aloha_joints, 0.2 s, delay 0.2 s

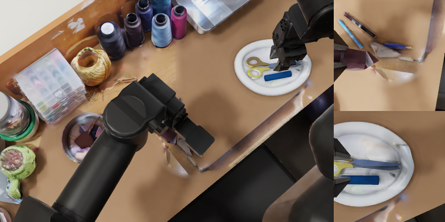R joints -70 -62 100 -122 105 -70 11, 263 -271 67, -1 0 -100, -88 47 1, 27. L joints -50 41 -80 -109 -38 -14 -83, 315 83 94, -1 0 -100, -15 99 0, 18. Camera 152 205 965, 21 -17 -96, -63 -78 0
[-0.880, 0.715, -1.395, -1.903, -0.671, -0.241, -1.450, 0.17, -1.221, -1.083, 1.741, -2.134, 1.837, -1.223, 0.185, 0.26]

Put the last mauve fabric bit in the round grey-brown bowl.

[-0.882, 0.721, -1.391, -1.906, -0.672, -0.241, -1.446, 0.00, -1.221, -1.084, 1.738, -2.136, 1.833, -1.225, 0.200, 0.25]
